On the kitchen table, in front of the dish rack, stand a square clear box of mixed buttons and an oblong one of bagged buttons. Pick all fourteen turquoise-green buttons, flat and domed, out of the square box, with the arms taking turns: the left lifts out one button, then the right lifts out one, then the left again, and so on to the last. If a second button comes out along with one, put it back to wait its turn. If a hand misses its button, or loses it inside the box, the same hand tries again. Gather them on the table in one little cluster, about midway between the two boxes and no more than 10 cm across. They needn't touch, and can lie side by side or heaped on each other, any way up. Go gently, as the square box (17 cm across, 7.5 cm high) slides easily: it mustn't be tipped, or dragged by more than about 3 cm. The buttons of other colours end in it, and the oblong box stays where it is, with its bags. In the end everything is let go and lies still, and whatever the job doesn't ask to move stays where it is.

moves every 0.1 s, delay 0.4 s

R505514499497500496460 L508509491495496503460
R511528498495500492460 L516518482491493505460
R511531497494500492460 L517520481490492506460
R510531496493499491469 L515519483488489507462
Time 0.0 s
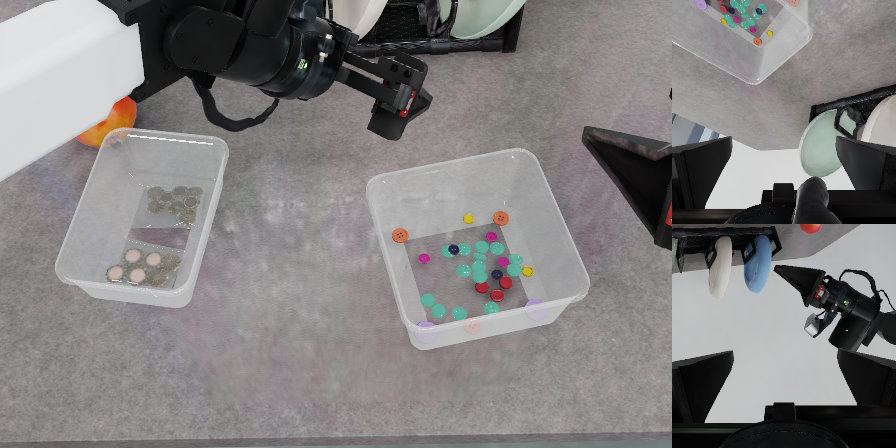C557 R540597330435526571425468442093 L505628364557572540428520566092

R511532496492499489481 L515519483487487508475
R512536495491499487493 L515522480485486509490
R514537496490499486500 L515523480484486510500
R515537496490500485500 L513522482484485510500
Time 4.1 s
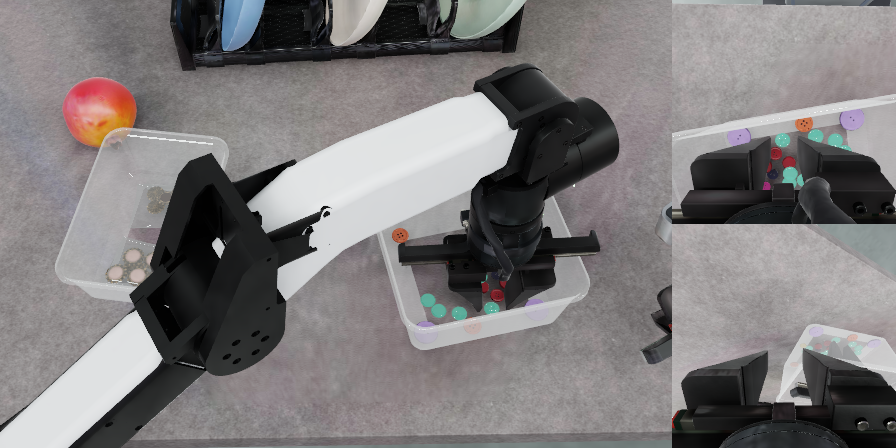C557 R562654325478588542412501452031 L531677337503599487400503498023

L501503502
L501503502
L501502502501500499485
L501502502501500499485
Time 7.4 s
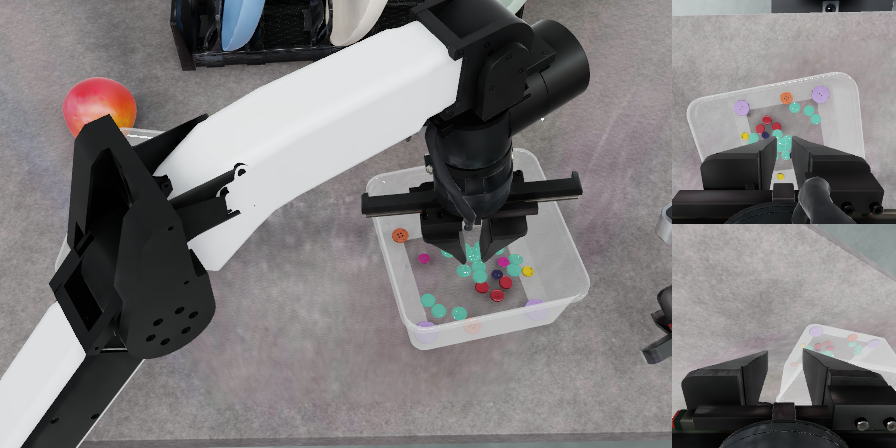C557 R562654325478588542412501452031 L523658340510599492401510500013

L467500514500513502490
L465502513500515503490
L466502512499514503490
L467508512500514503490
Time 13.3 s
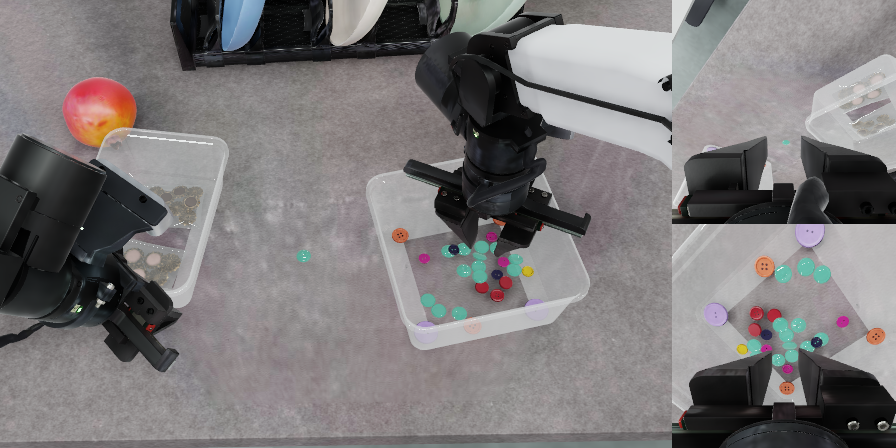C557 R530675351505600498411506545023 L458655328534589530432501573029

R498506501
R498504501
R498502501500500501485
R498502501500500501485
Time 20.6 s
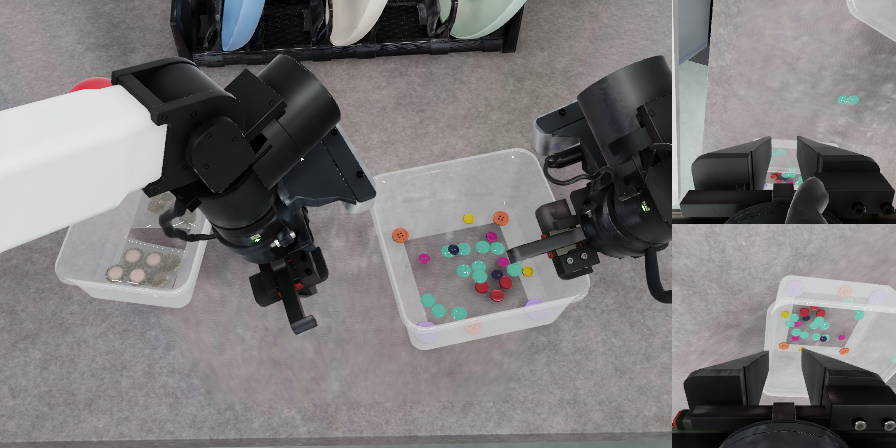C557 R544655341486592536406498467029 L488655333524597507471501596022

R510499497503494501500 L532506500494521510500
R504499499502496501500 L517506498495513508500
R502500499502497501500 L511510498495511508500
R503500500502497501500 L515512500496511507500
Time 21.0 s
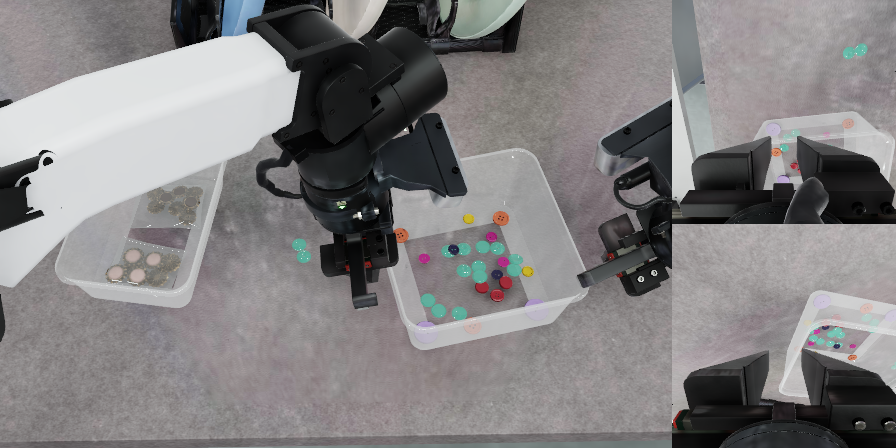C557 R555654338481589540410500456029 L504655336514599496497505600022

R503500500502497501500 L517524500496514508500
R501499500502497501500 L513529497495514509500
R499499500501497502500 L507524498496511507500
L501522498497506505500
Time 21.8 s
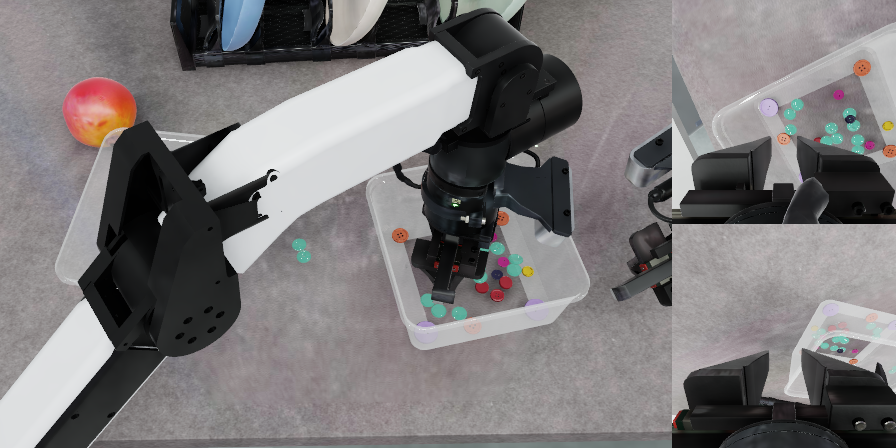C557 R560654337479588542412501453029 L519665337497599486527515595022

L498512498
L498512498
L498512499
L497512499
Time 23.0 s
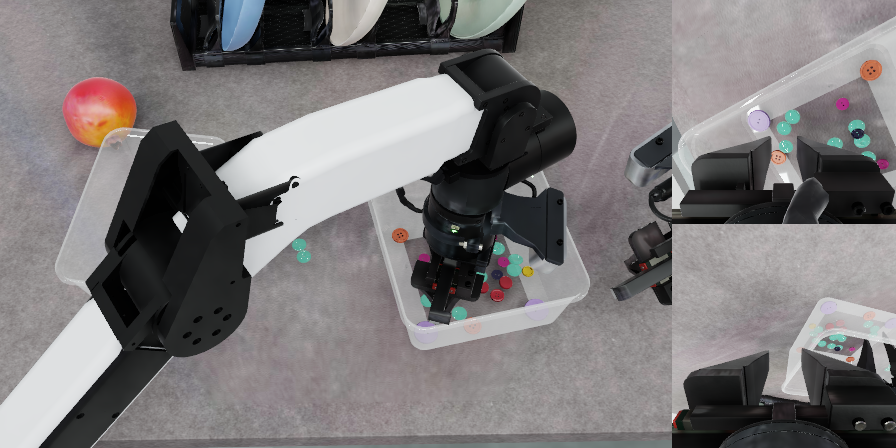C557 R559654337477588542413500451029 L520675337495599485530516594022

L498503499
hold
hold
hold
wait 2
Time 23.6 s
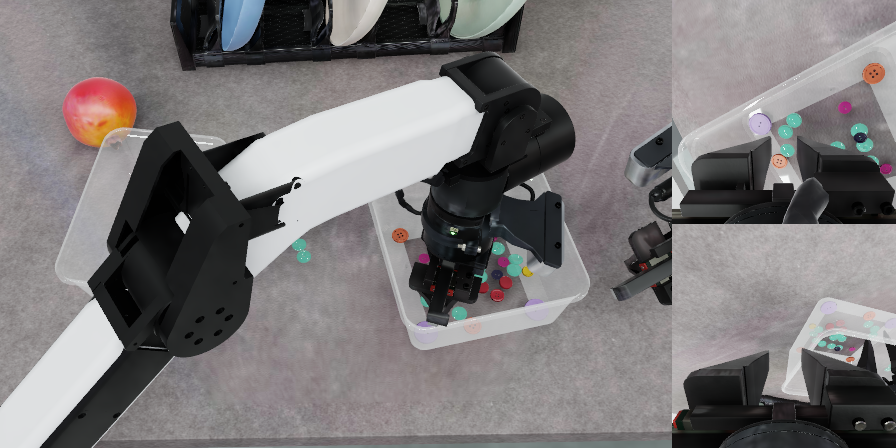C557 R559654337477588542413500451029 L519676337493599485530517594022

L500503500
L501506499
L501509499
L501509500
L501507500
L501505500
L501503500500500500486
L501502500500500500486
L500501500500500500493
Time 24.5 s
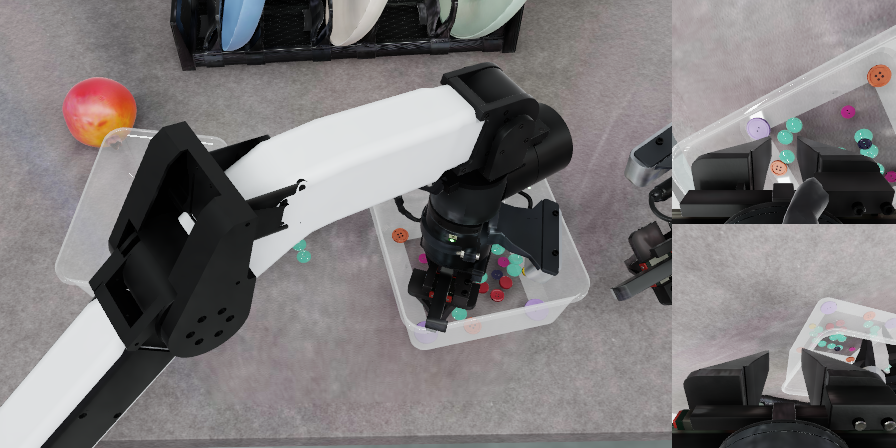C557 R559654337477588542413500451029 L519679337493599484530517594022

hold
hold
hold
L500489500
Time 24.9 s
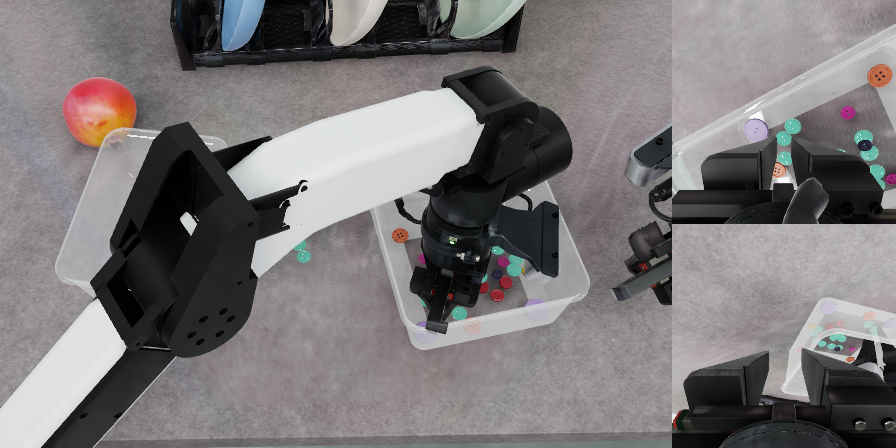C557 R559654337477588542413500451029 L519680337493599485530517594013

L500477500
L495459501501500497490
L489448502502500496490
L486450504503500496504
L484458506502500496500
L489478504501500498490
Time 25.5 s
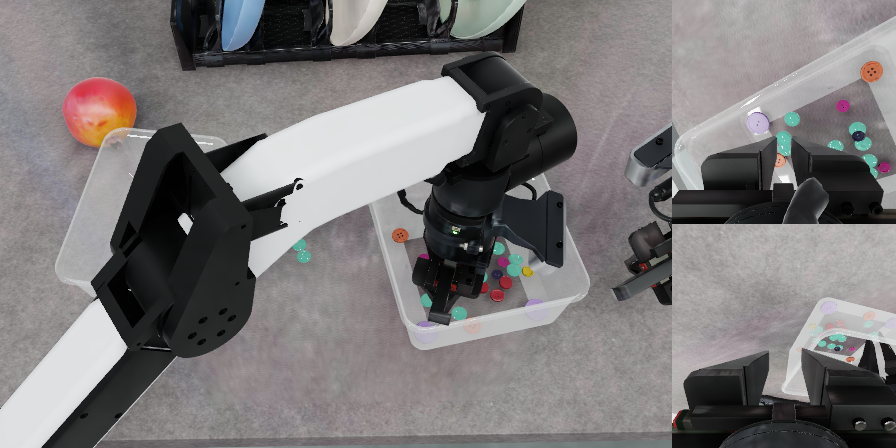C557 R559654337477588542413500451029 L519675337494599485530516594013

L495490502
L499496500500500500504
L499497499
L499498500500500500490
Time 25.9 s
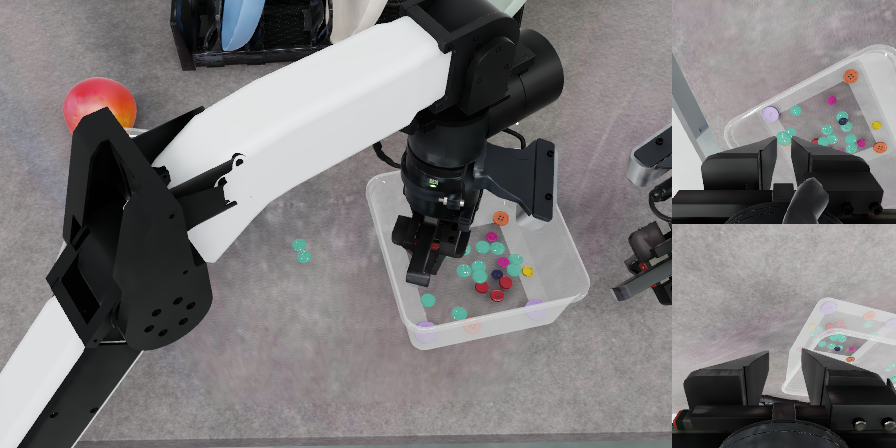C557 R559654337477588542413500451029 L515659339499599488531512594013

hold
L500499500500500500504
L486498505499495500500
L472498511499490501490
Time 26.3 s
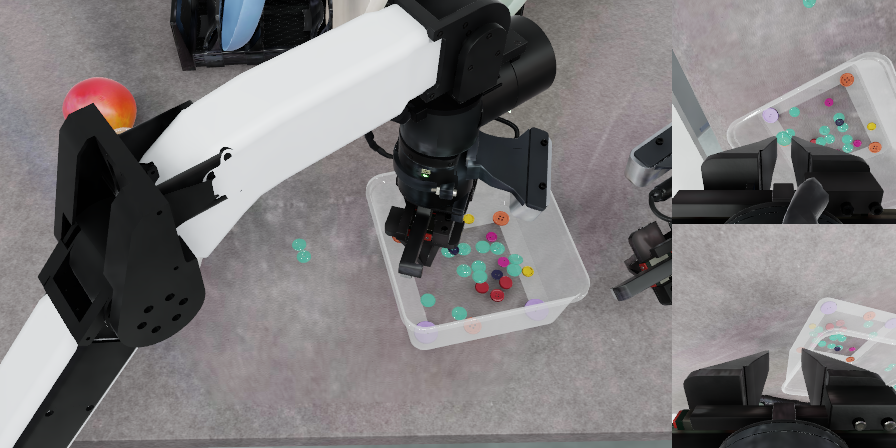C557 R559654337477588542413500451029 L514657339499599488531512594013

L473497513500490500490
L474498513500488499504
L472500512499486500500
L470501513499483500490
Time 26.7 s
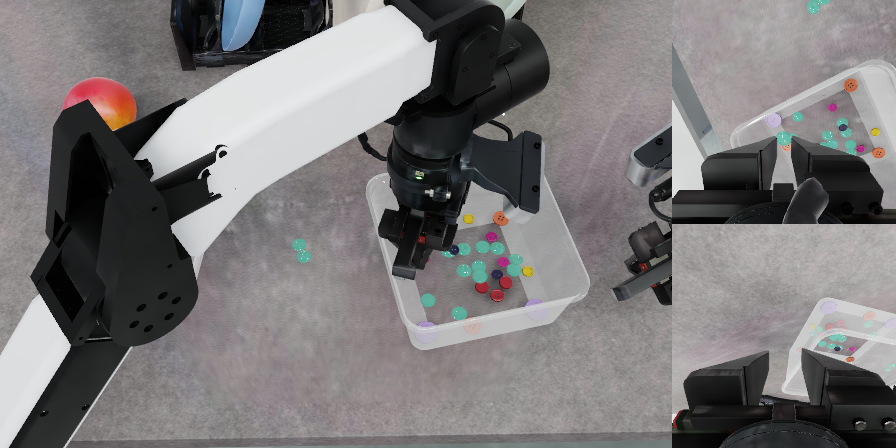C557 R559654337477588542413500451029 L511658339498599487529513595013

L469504514499482500490
L472509513499483499504
L473514512499483499500
L478521511499484499490
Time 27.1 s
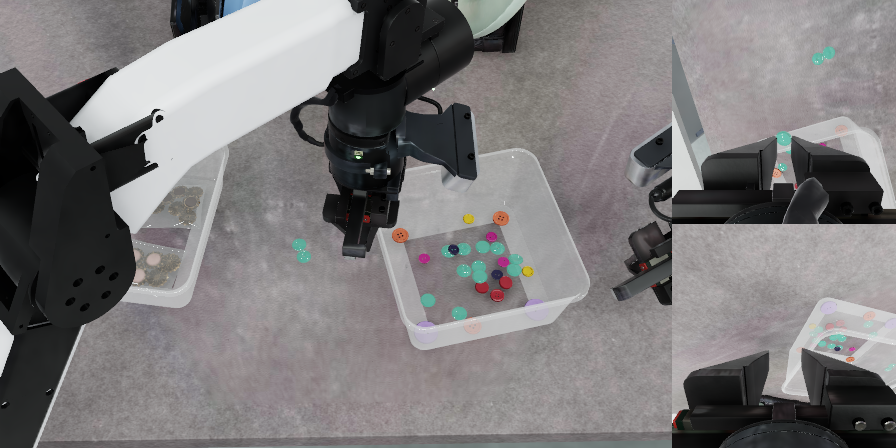C557 R559654337477588542413500451029 L499658344498599486513515598013

L483526509499485499490
L492531507500490499504
L497534505501494499500
L500530504501496499500
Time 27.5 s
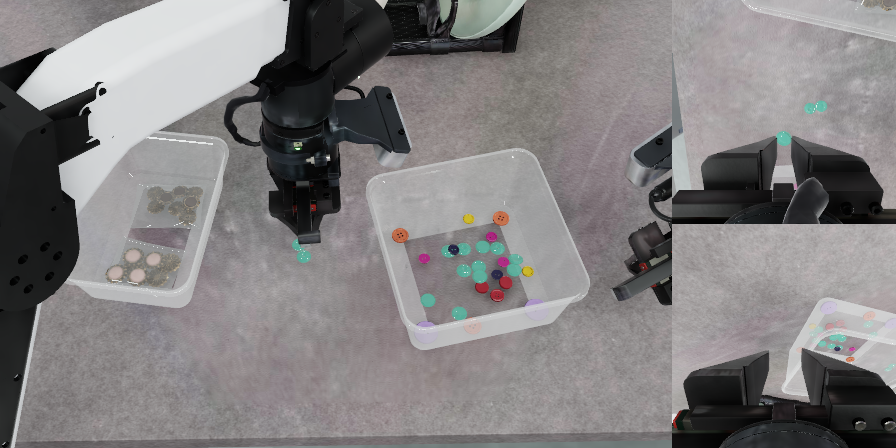C557 R559654337477588542413500451029 L487663349499599483492516598013

R491500505499495497487 L501522503501497499490
R481501511498490494487 L502514503
R478500515497485491500 L502508502500499499514
R479499516497484490506 L501505501500499499505
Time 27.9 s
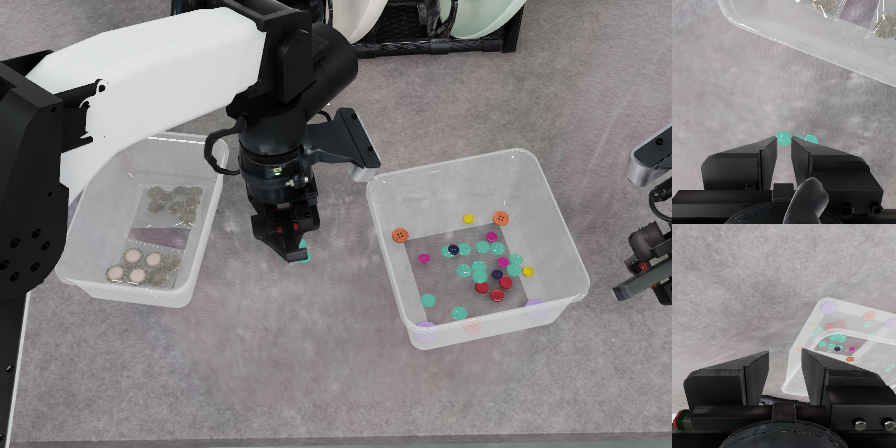C557 R559654337477588542413500451029 L482673350501599483482517597013

R480500514497483490507 L500493501
R481501512496482489505 L501482501
R484502510496484490500 L498469498501498498500
R487503508497485491500 L496462495502497496500
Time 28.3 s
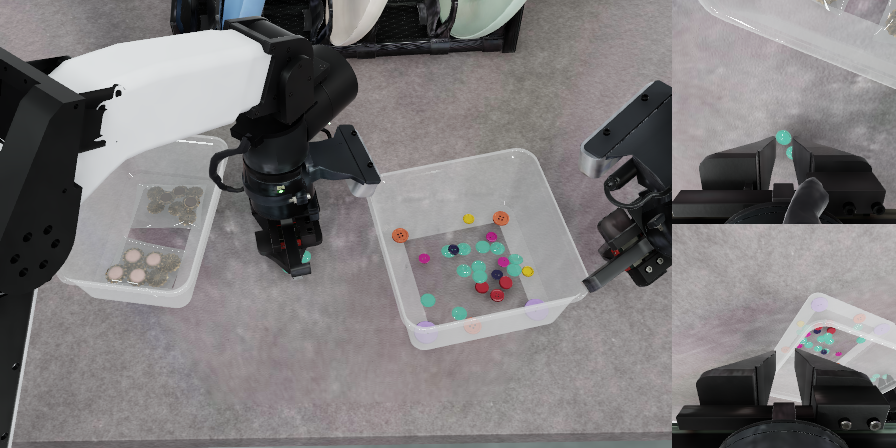C557 R552655341477591534421503439018 L482679350501599483480517597017

R489502506497487492500 L495462493502496495500
R487503508497486492500 L490467488505493492512
R485505509496484491500 L485472482507491489512
R490505506497488493500 L490480488506492491507
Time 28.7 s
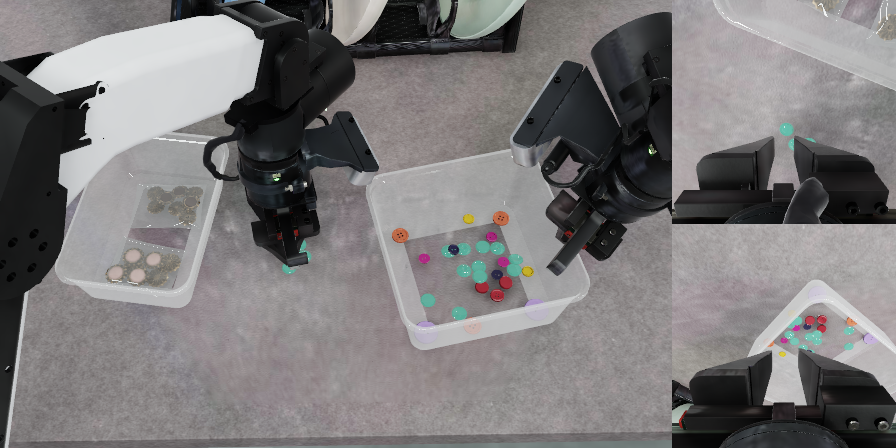C557 R544656346481595525437508423023 L482673350502599485480516597017

R490507505497487492500 L490486488508491489500
R487510508497485490500 L485489481509490487500
R484516509496482489500 L483487481510489486500
R486519508495482489500 L486490484510490486500
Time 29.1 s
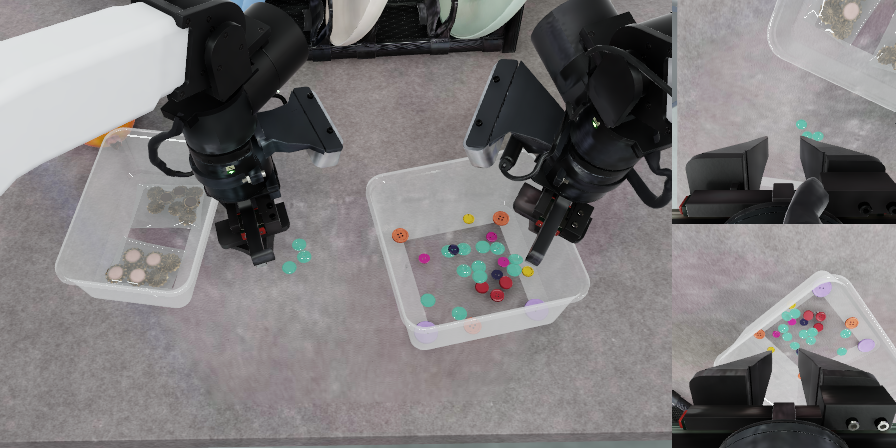C557 R538657349486597518453509412023 L477660345512599492474511596028

R490519506496484491500 L488494486508492488500
R493519504497487492500 L490495489507493490500
R497511502498492495500 L496496496505496493500
R498511502499496498500 L497496496504496494500
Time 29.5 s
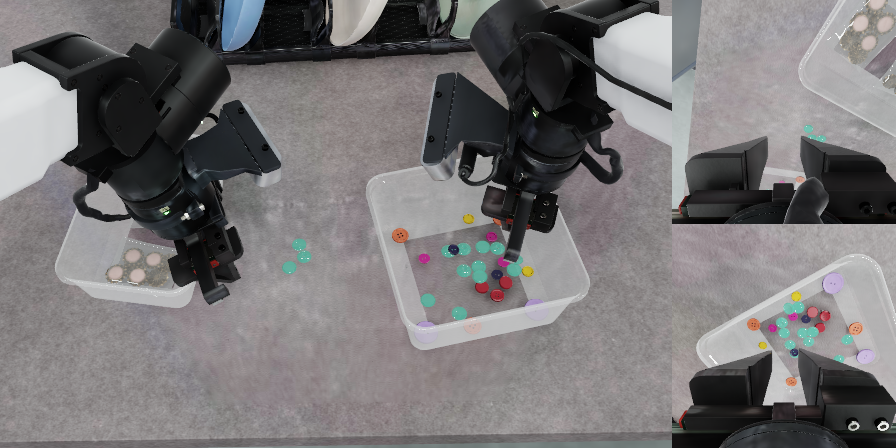C557 R532662353493599511472509404023 L470657337526597504464505593028

R499512502 L496497494504496494500
R499514501 L494496493504496495500
R499511499 L497496496503497496500
R499509499 L498497498503498496500
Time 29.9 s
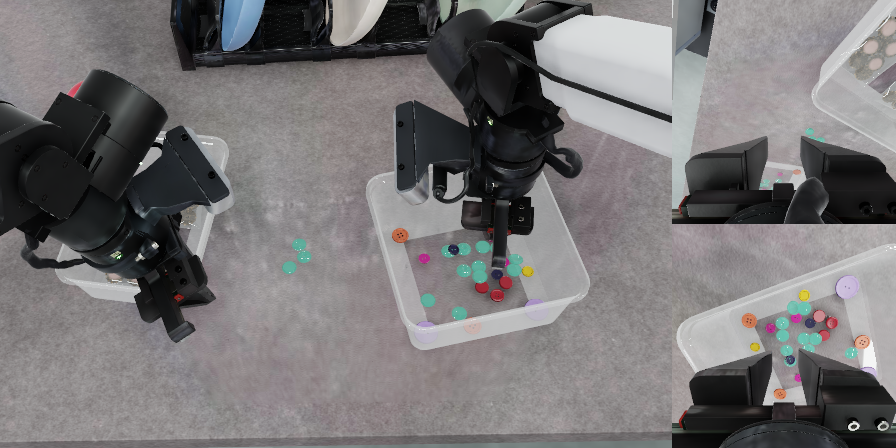C557 R530668354499600507487507401023 L466656332534593513459503591028

R500509499 L497497498503498496500
R500510498 L497496497503498496500
R500510498 L498496497502498496500
R500510498 L498497497502498496500
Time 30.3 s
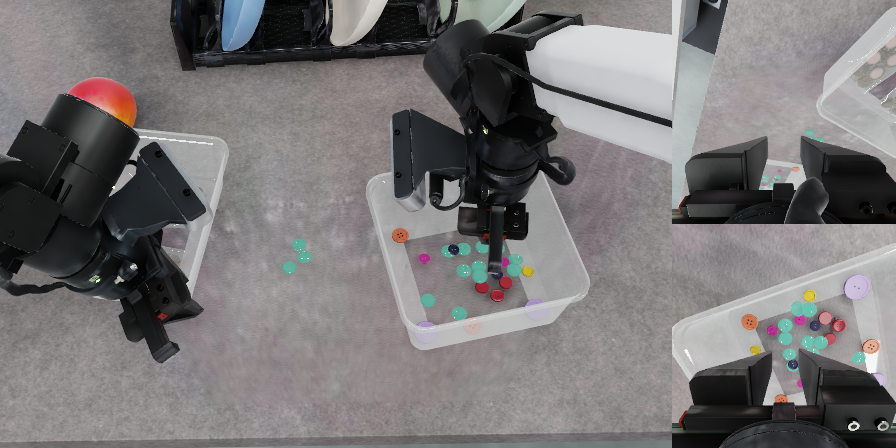C557 R529672355499600508488507401023 L464656329537592517456501590028

R501507498 L499497499502498497500
R501504498 L501497501
R500502498 L502497502
R501502498 L502497502
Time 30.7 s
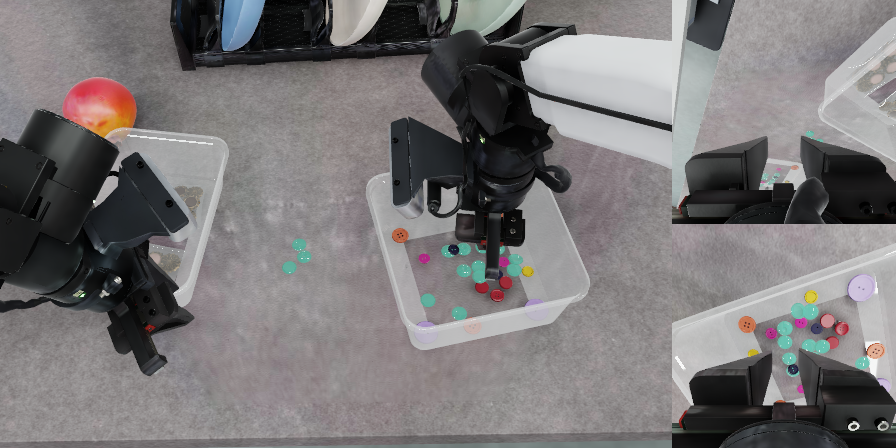C557 R529675355499600508488507401023 L462655327539590519454501589028

R501502498 L502497502
R501501498 L502497502
L502498502
hold
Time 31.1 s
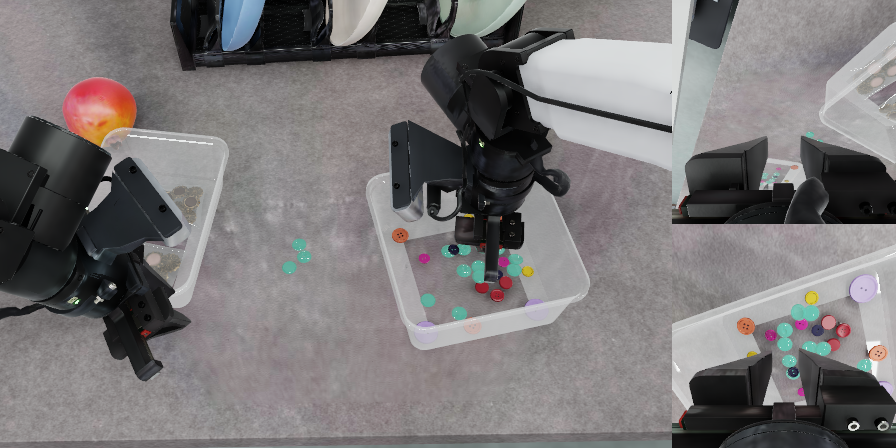C557 R529676355499600508488507401023 L461655327539590520454501589028

hold
hold
hold
R500503501
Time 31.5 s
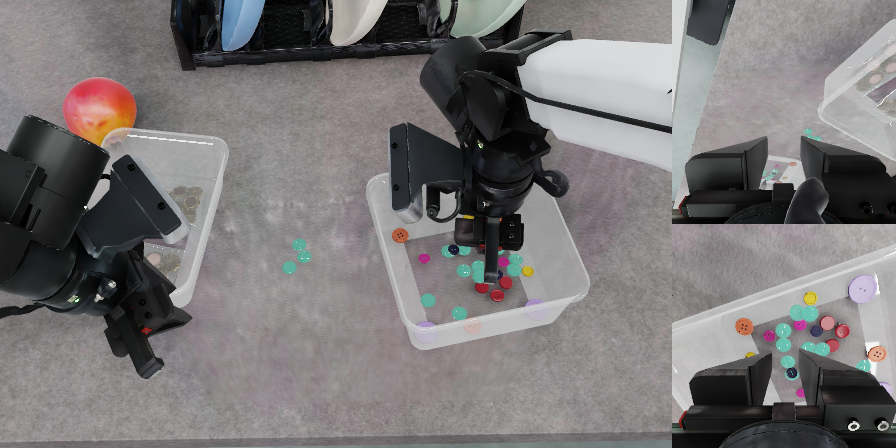C557 R529676355499600507488507401023 L462655327540589521453500588028

R500507501
R500508500
R500508501
R500506501
R500504501
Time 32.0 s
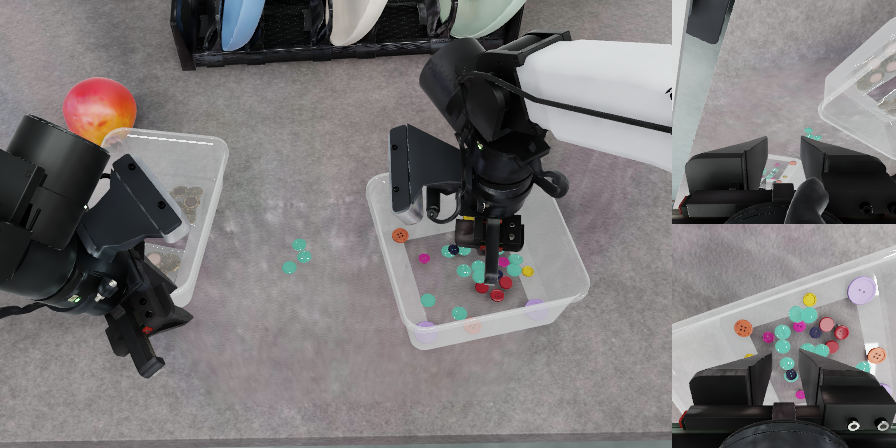C557 R529677355500600507488506401023 L462655327540589521453500588028

R500502501501500500485
R499501501501500499485
R500501502501500499492
R500501502500500500495
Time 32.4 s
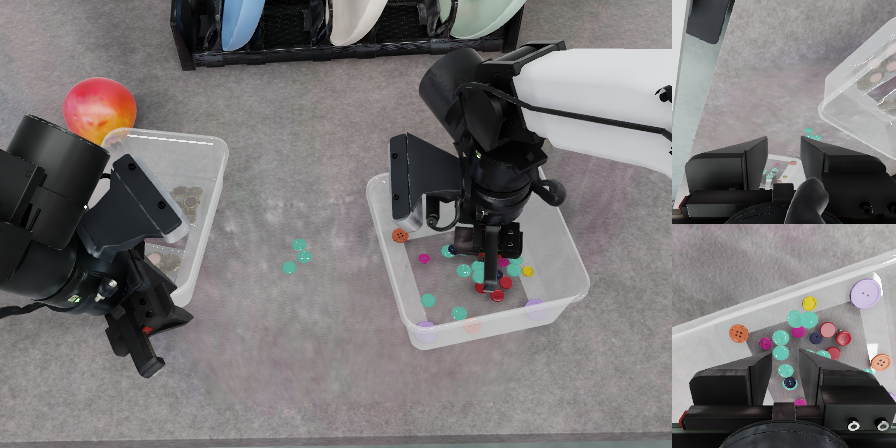C557 R529679354500600506488506401023 L462655327540589521453500588028

R500501501500501500495
R500501501500501501495
R500489502
R499476501
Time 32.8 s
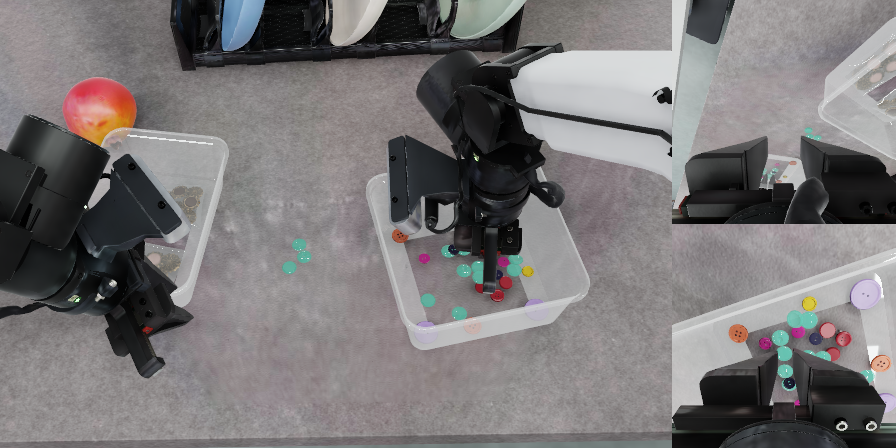C557 R529679354501600507489507401014 L462655327540589521453500588028

R495458500
R491446497
R487452494
R486462492
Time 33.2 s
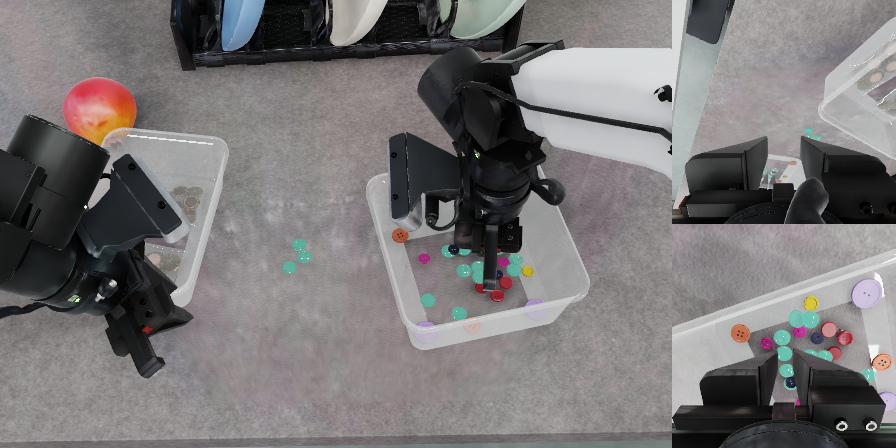C557 R529678355500600507488507401014 L462655327540589521453500588028

R492480493
R498492495
R501498496
R501498498
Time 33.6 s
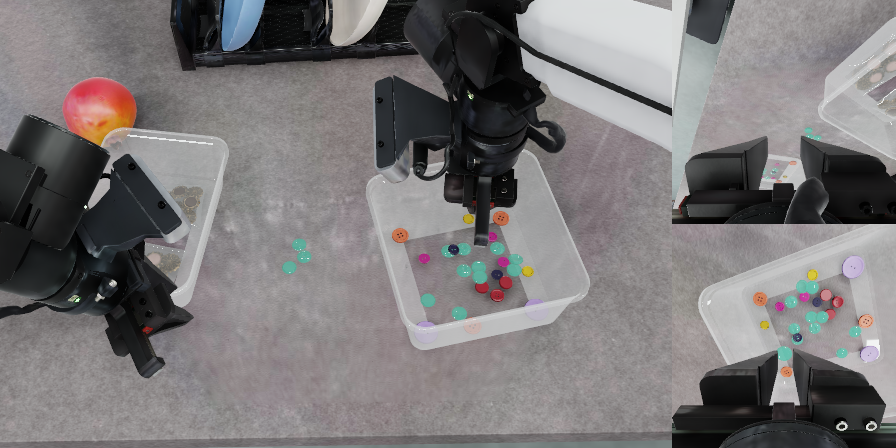C557 R525660356499600508488508401014 L462655327540589521453500588028

R500497498
R500497498
R500498499
hold
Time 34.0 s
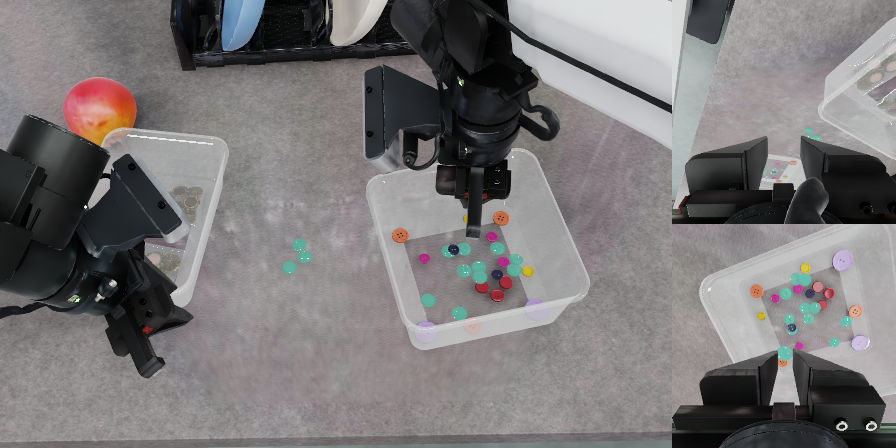C557 R524658355500600507488507401014 L462655327540589521453500588028

hold
hold
hold
hold
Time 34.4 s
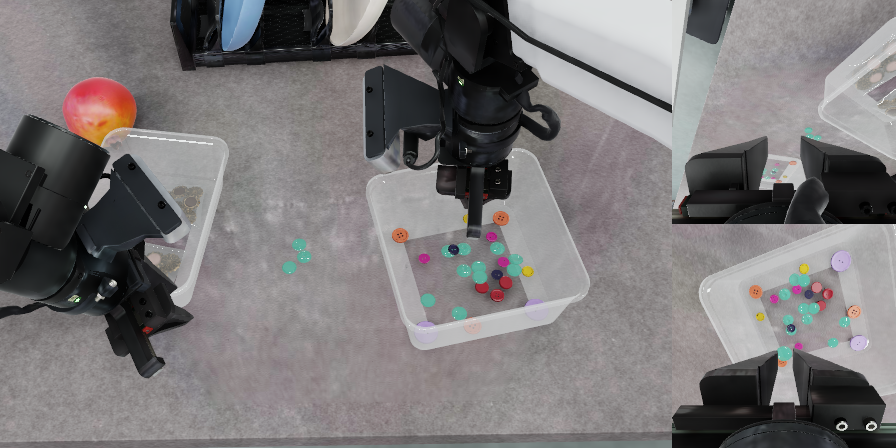C557 R524657355500600507488507401014 L462655327540589521453500588028

hold
R485500498500504500490
R470499495500508500490
R470501495500508500490
R472503495499512499490
R470502496499515498490
R467503495500515499490
R468505495500516499490
R469508496500517498490
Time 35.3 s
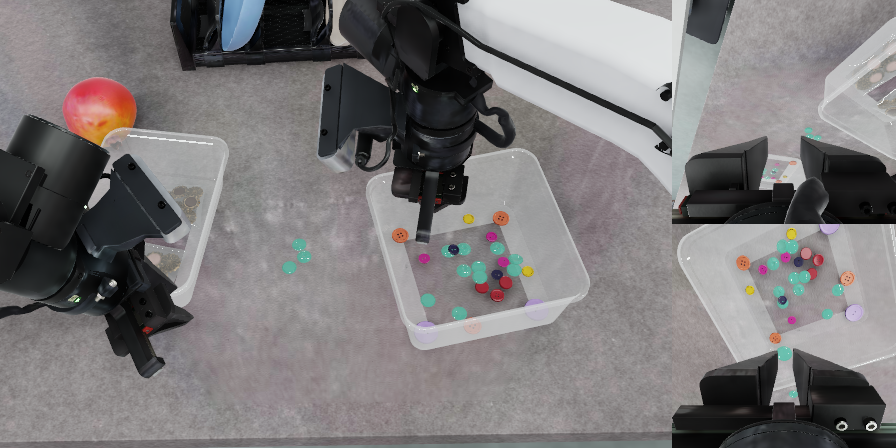C557 R514656353499600507482507402014 L462655327540589521453500588028

R470514496500517498490
R472519495500517498490
R477526497500516499490
R480530499500514499490
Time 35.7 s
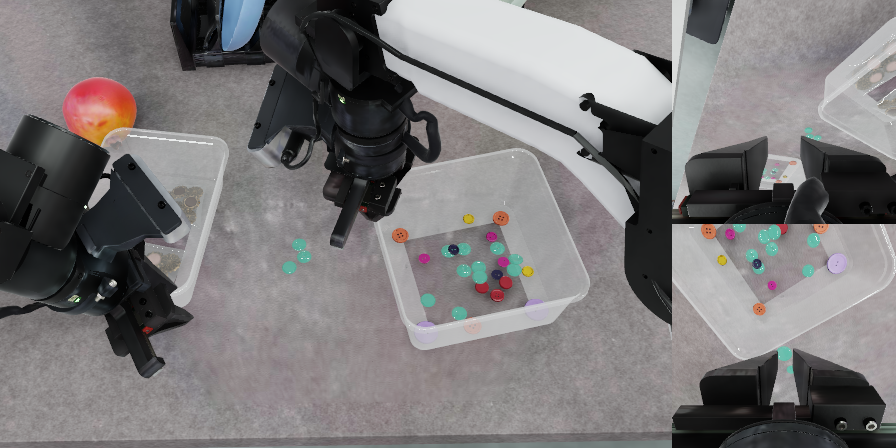C557 R500657351501600507464507407014 L462655327540589521453500588028

R487535502501510499490
R492539502501506499490
R496535502501503499490
R499526503
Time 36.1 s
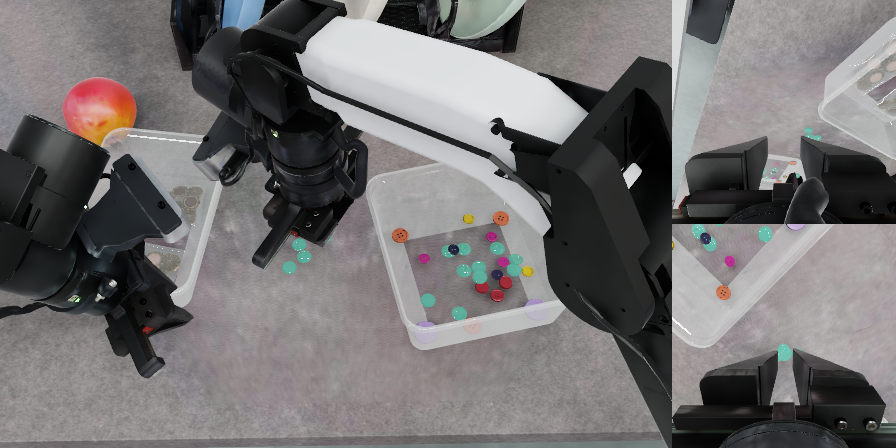C557 R489664349503600505447506416014 L462655327540589521453500588028

R500518503
R501511503501501500514
R502508502501501499505
R502496502
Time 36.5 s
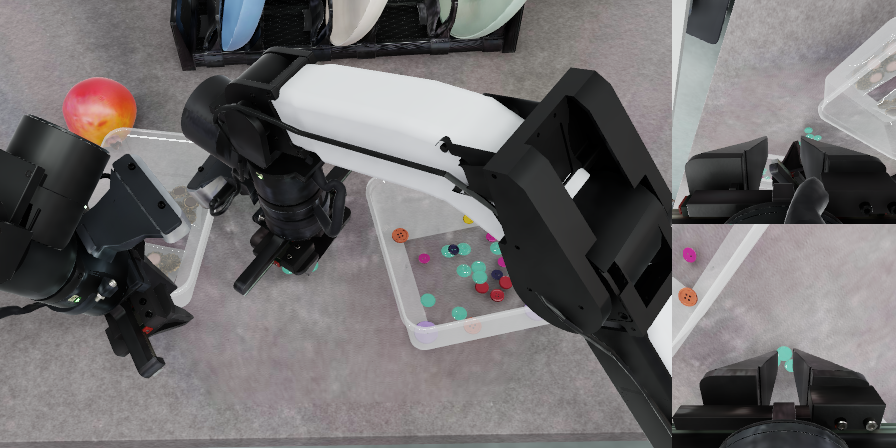C557 R486675348504600504441506420014 L462655327540589521453500588028

R502485502
R506473500501501500500
R510466498502502500500
R512463498503502501500
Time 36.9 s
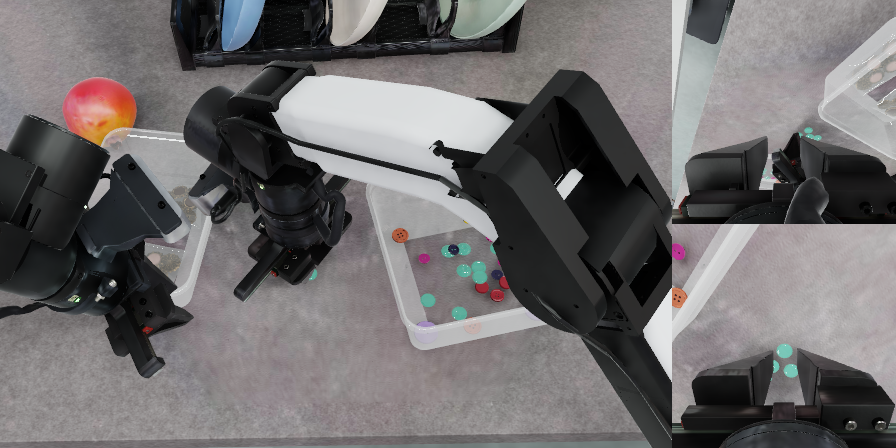C557 R486679349503600505440506420021 L462655327540589521453500588028

R510479500
R518484498503503501511
R526485494503505502511
R522484497504505502507
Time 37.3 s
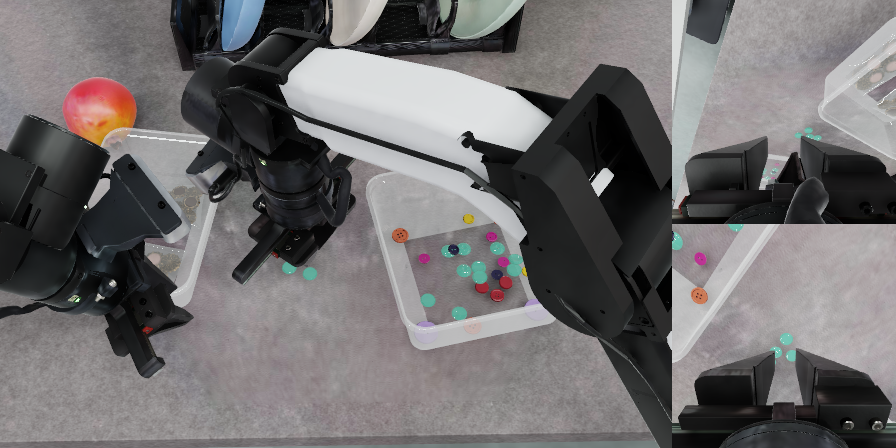C557 R487670348502600506440506421019 L462655327540589521453500588028

R523489497505505504500
R530495492506506504500
R534493492507507505500
R533495494508507506500
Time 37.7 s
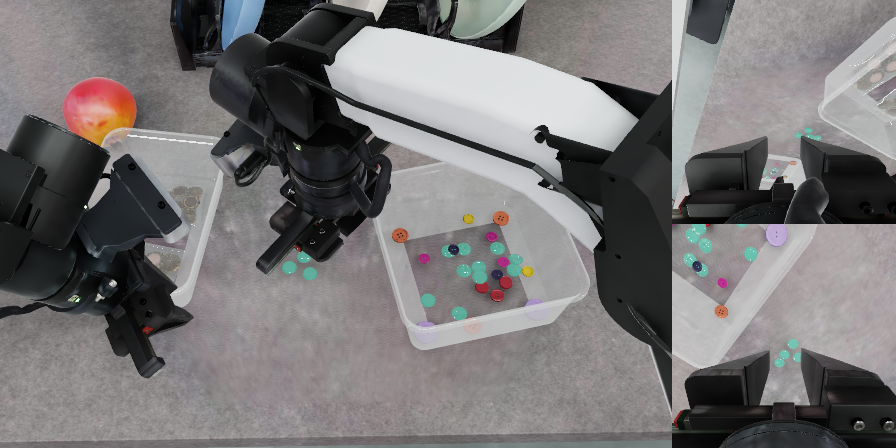C557 R494659345499600509436506423028 L462655327540589521453500588028

R534499494508508506500
R534500494508508506500
R534499494508508507500
R535499493508508507500
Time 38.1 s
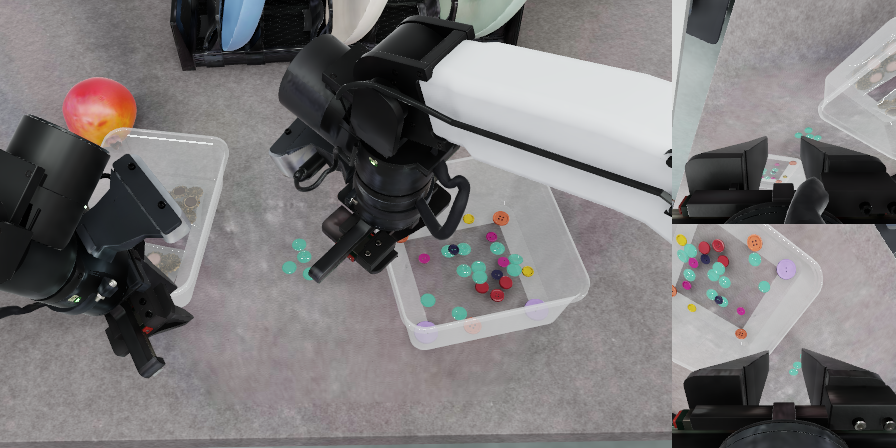C557 R503656341494599513431506428029 L462655327540589521453500588028

R534499492508507506500
R533499492507507506500 L512499503499502502493
R534499492507507506500 L525498505497503505493
R533499492507506506500 L530497508497502506500
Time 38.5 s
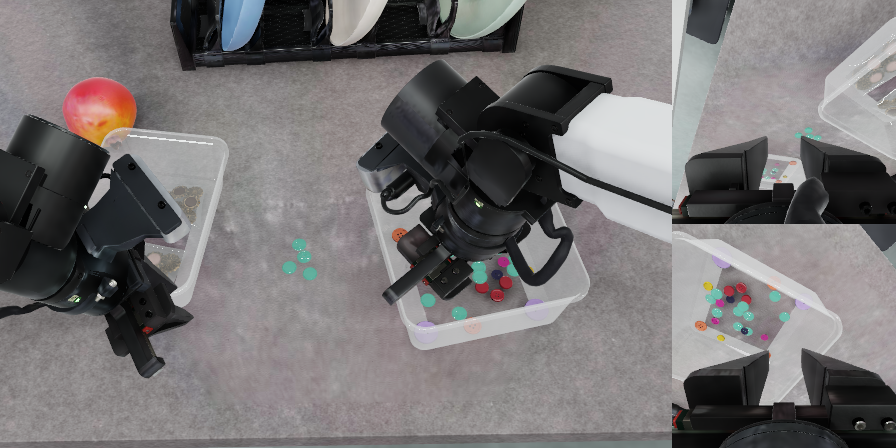C557 R519655336487596523423505436029 L462655327540589521453500588028

R528499493506504505500 L531498509497502508500
R524499494505503504500 L532500509496503510500
R522499495504503503500 L533500509496503510500
R518500496503502502500 L532501508495503511500
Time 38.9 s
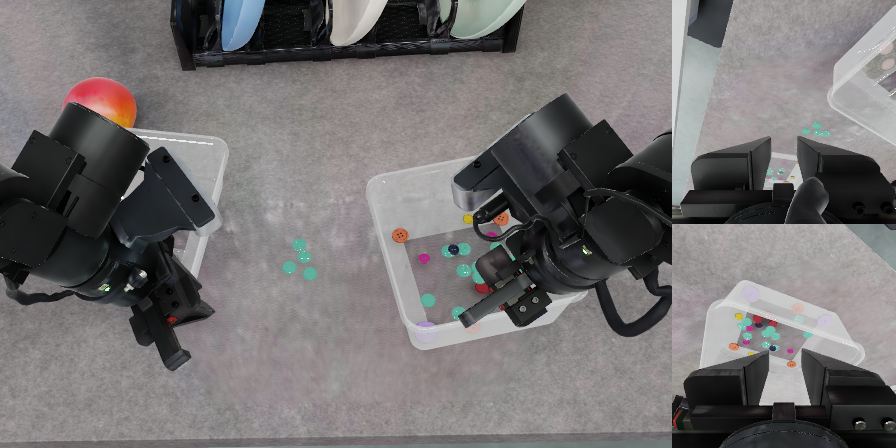C557 R531655332483593531418504444029 L467655328539590518456501590023

R515501496 L532500509495504512500
R513501496502500500500 L532501508495505513500
R508501498 L517502504497503509500
R506501499502500500500 L516502503496503509500
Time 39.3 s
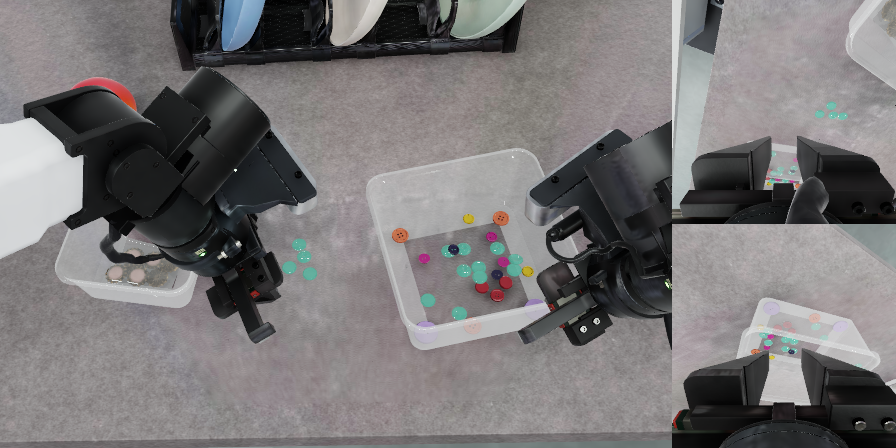C557 R542654328478590538414501449029 L482654332529595510462502592022

R507500499 L524501507495503511500
R508500499502501500500 L533502507495505512500
R506501500 L516503502496503510500
R506501499 L514506503496503510500
